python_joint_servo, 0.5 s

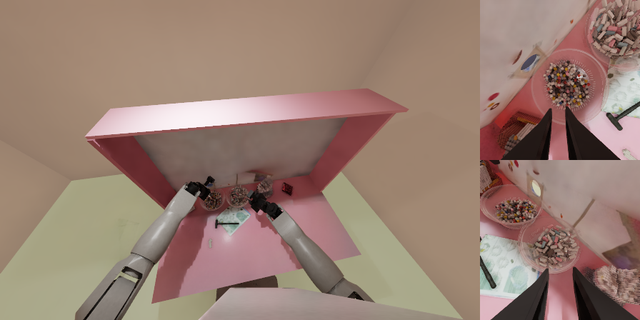R joints 0 -17 30 86 11 -18 19, 544 -7 188, 63 53 -58, 75 -62 25, 31. L joints 9 32 -24 -82 -4 48 31, 589 284 181, 39 -14 -91, -61 -78 -14, 17. Torso joints -30. Base. Camera 159 59 1003, 66 0 -75, 0 -100 0
right.servo_j([-0.005, -0.290, 0.526, 1.502, 0.192, -0.311, 0.329])
right.gripper.move(0.031)
left.servo_j([0.162, 0.562, -0.417, -1.427, -0.067, 0.836, 0.549])
left.gripper.move(0.017)
torso.move(-0.030)
base.move(0.000, 0.000, 0.000)

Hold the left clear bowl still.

right.servo_j([-0.096, -0.261, 0.650, 1.383, 0.251, -0.204, 0.409])
right.gripper.move(0.030)
left.servo_j([0.277, 0.610, -0.567, -1.315, -0.122, 0.797, 0.705])
left.gripper.move(0.018)
